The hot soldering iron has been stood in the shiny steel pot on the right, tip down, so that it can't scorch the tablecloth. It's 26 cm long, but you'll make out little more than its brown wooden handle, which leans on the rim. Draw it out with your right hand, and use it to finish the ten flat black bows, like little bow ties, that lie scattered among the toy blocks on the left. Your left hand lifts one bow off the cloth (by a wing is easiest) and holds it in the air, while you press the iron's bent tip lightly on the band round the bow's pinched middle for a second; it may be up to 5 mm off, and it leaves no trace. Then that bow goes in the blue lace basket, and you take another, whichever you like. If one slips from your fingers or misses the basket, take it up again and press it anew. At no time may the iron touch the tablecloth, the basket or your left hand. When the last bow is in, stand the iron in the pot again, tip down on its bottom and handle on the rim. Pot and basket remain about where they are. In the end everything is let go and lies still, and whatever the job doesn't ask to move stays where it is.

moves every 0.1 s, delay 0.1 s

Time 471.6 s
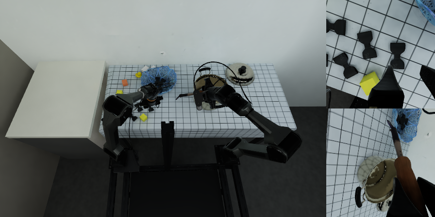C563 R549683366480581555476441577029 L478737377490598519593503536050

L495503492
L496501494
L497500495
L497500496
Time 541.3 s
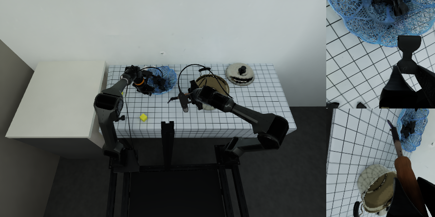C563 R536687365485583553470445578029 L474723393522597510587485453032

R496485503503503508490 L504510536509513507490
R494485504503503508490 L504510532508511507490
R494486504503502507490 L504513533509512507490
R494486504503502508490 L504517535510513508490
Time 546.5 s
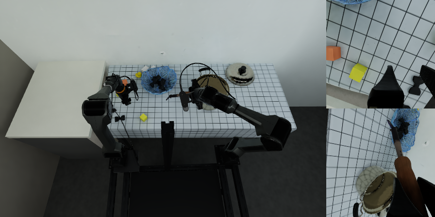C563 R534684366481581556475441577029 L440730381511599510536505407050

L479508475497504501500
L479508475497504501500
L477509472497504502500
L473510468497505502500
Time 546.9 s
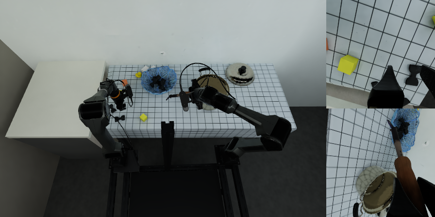C563 R534684366481581556475441577029 L433732373511599507531503405050

L479508474497504501500
L482506477497504501500
L484506480498504501500
L485506480498503501500
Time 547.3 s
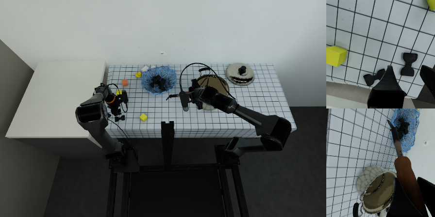C563 R534684366481581556475441577029 L427735367510599504526501404050

L487505482498503501500
L489504484498502501500
L491503487
L492503487498501501500
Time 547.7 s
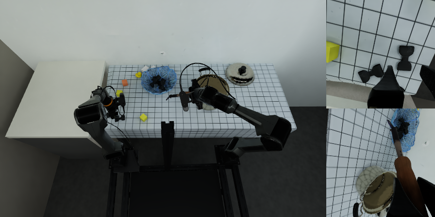C563 R534684366481581556475441577029 L425736363510599503524501403050

L492502487
L492502487498502501500
L492503487498502501500
L493503488498502501500
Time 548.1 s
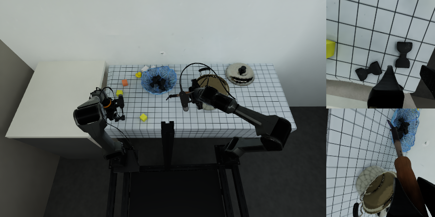C563 R534684366481581556475441577029 L423737361510599503523500403050

L495502490
L496501491
L497500492
L498500492
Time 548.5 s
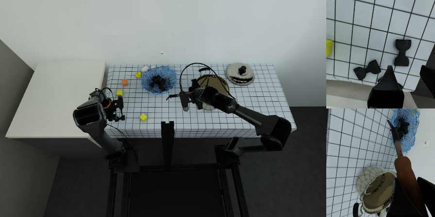C563 R534684366481581556475441577029 L422737361509600502521500402050

L498500493
L498501493
L498501494
L499500496
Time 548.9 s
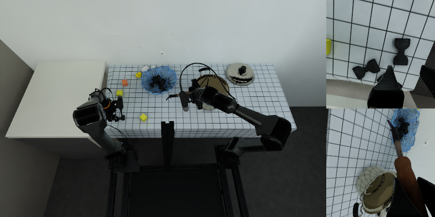C563 R534684366481581556475441577029 L421737360509600502521500402050

hold
hold
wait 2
L499511500500500501500
L498519500501499502500
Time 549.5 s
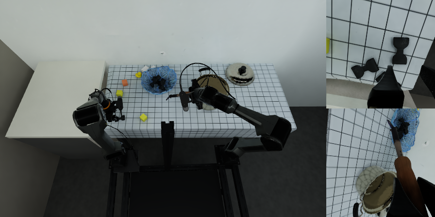C563 R534684366481581556475441577029 L421738359509600501521499402050

L498522500
L498522501
L500520501
L501518501
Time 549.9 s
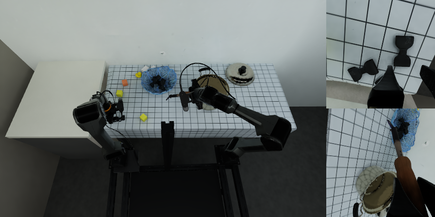C563 R534684366481581556475441577029 L420744359506600503522502402050

L501515501
L501513501500499500500
L502512501
L502509500
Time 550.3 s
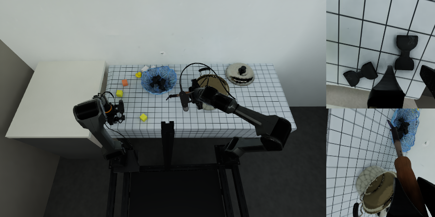C563 R534684366481581556475441577029 L420747359506600503521502402050

L502509500
L503508500
L503508500
L502506500
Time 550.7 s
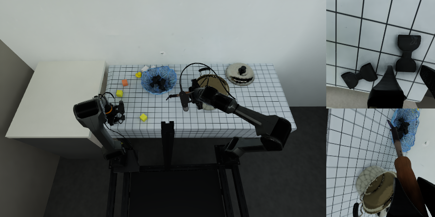C563 R534684366481581556475441577029 L420749359506600503522502402050

L502505500
L503505500
L503504500500500499495
L503504499500499499495
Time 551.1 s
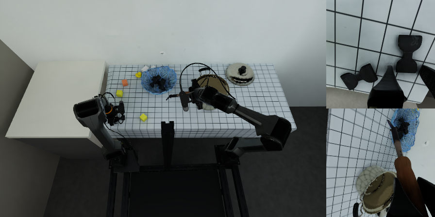C563 R534684366481581556475441577029 L420749359506600503522502402049

L502503499499499499494
L502503500
L501502500500500500495
hold
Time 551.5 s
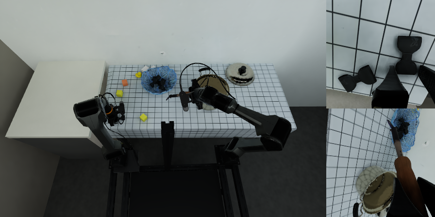C563 R534684366481581556475441577029 L420750358506600503522501402043

L500500501500500500460
L500500501500500500460
L500500502500500500467
L500500501500500500467
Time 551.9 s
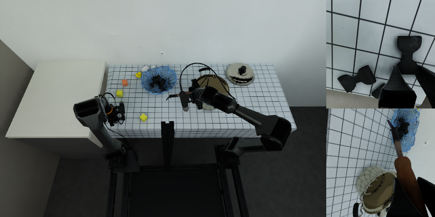C563 R534684366481581556475441577029 L420750358506600503522501402033

L500500501500500500467
hold
L501489502500498500490
L502478502500497499490
L508466505499490498490
L514458506497486496490
L513466505497487497490
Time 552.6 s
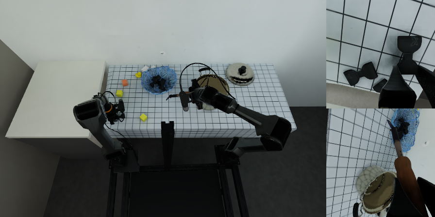C563 R534684366481581556475441577029 L422743360508600503531500405033

L520472506496486497490
L528476509496484496490
L525479509497486497490
L528482511497485497490
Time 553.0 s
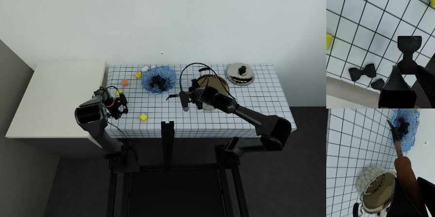C563 R534684366481581556475441577029 L429736363512599500546495411033

L533484513497484496490
L533486513498484496490
L536488513497483496490
L538489513496483495490
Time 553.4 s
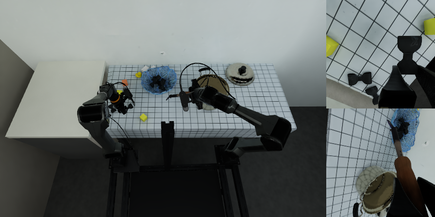C563 R534684366481581556475441577029 L439732367515599501560492420033

L535490512496484496490
R496498505 L536489512496484496490
R491497511500498501490 L538488513496483496490
R489497512 L534489512496484496490
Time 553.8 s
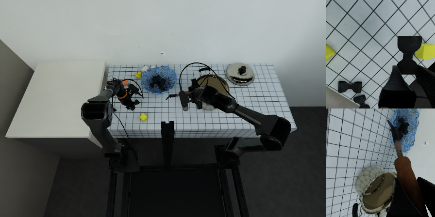C563 R534683366481581556475441577029 L450730371518598500571487431033

R483496519500497501490 L536489513496484495490
R477494524500496502490 L537488514496483495490
R477494524500496502490 L534489512496485496490
R476496523500496502490 L533489511496485496490
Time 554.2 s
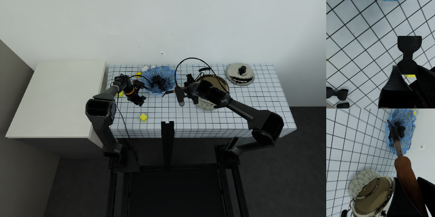C563 R527682374478580555472440575029 L463728377523597500583481447033

R477499520500496502490 L529490510497486497490
R479500517499497503490 L525490509497488497490
R481502511 L519492506498492498490
R483503507 L513493504499494498490
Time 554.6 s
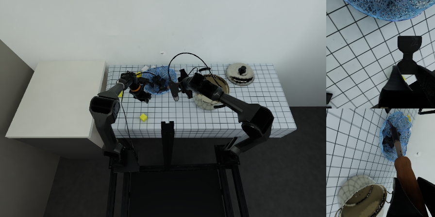C563 R521682379476580554469441574029 L470726380525597501588478458033

R485504504 L510494502499496499490
R487503503 L508494502499497499490
R488502501 L507494503
R489501501 L505495501
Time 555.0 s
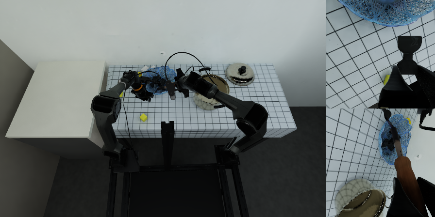C563 R517685381476581553469442575029 L473726381526597501590476463033

R489501501 L503495500
R489501501 L502495500
R491501500 L502495500
R494500500 L502495500
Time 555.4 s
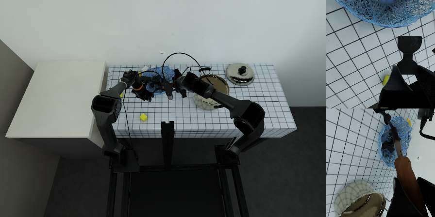C563 R514686382476581553469441575029 L473726381526597501590476463033

R496498500 L502496500
R497497500 L501497500
R497497499
R498497499
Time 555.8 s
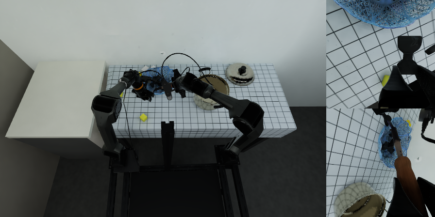C563 R514686382476581553469441575029 L474725381526596500590476463033

R498498499
R499498500
hold
hold
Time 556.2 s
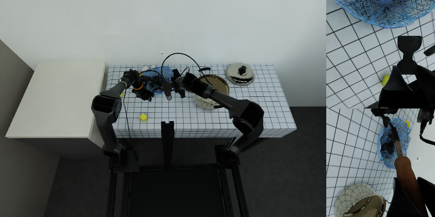C563 R513686382475581554470441575029 L474725381526596500590476463033

hold
R496504498
R493508497
R492510497
R495513498
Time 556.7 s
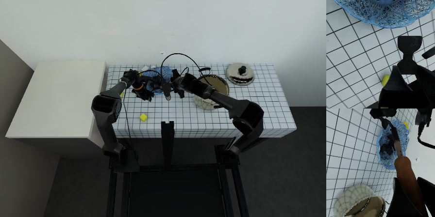C563 R511686381473579555471439574029 L474725381526596500590476463033

R498515498
R500516498
R501515499
R502515499
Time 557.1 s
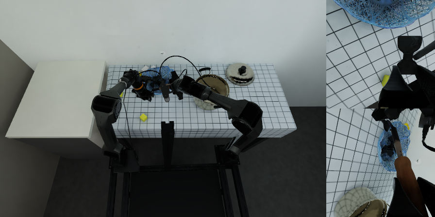C563 R510688381474580555471439574029 L474725381526596500590476463033

R502514499
R502511499
R502509499
R502507500
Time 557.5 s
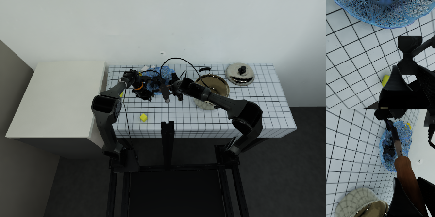C563 R511691381474580555471439574029 L474725381526596500590476463033

R502506500
R502506500
R502506499
R502505500
R501504500
